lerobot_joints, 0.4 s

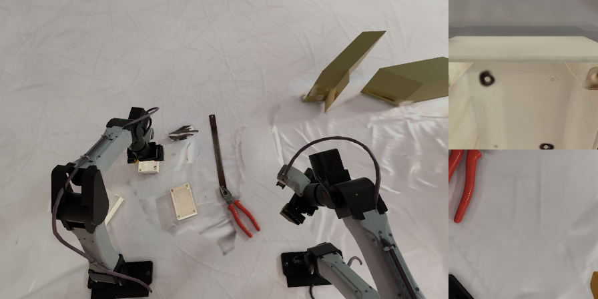R joints 11 61 62 -76 -12 -39, 186 -236 182, 20 26 -94, 79 -62 0, 93. L joints -10 121 89 -58 1 -12, 388 242 23, 0 0 -100, 3 -100 0, 67. Camera 42 -28 886, 39 -2 -92, -6 -100 0
{"right_j1.pos": 11.3, "right_j2.pos": 61.0, "right_j3.pos": 61.7, "right_j4.pos": -76.0, "right_j5.pos": -12.3, "right_j6.pos": -38.5, "right_grip.pos": 99, "left_j1.pos": -10.2, "left_j2.pos": 120.9, "left_j3.pos": 88.7, "left_j4.pos": -58.2, "left_j5.pos": 0.6, "left_j6.pos": -11.6, "left_grip.pos": 72}

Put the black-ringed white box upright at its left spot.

{"right_j1.pos": 11.3, "right_j2.pos": 61.0, "right_j3.pos": 61.7, "right_j4.pos": -76.0, "right_j5.pos": -12.3, "right_j6.pos": -38.5, "right_grip.pos": 100, "left_j1.pos": -10.1, "left_j2.pos": 119.8, "left_j3.pos": 90.7, "left_j4.pos": -60.9, "left_j5.pos": 0.6, "left_j6.pos": -9.8, "left_grip.pos": 50}
